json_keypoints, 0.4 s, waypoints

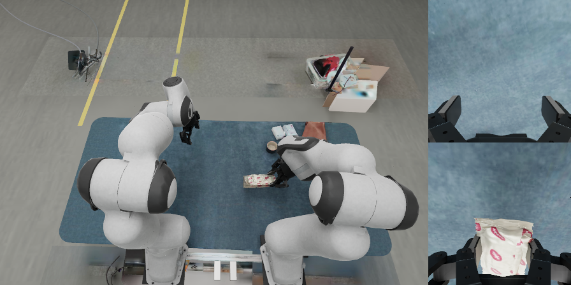R 292 -217 108, -3 50 -87, -100 -6 1, 44. L 448 144 236, -6 -16 -99, 94 -34 0, 85. Camera -187 39 1233, 51 1 -86, 2 -100 0
{"right": {"points": [296.4, -277.3, 212.3, 324.3, -215.5, 108.2, 260.2, -219.3, 108.5]}, "left": {"points": [454.6, 163.2, 354.5, 497.2, 126.0, 236.4, 398.4, 161.6, 236.2]}}

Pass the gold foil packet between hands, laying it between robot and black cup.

{"right": {"points": [283.5, -322.7, 149.3, 283.9, -261.6, 45.3, 260.4, -265.8, 45.5]}, "left": {"points": [454.5, 165.8, 353.0, 497.4, 129.5, 234.8, 398.8, 164.5, 234.5]}}
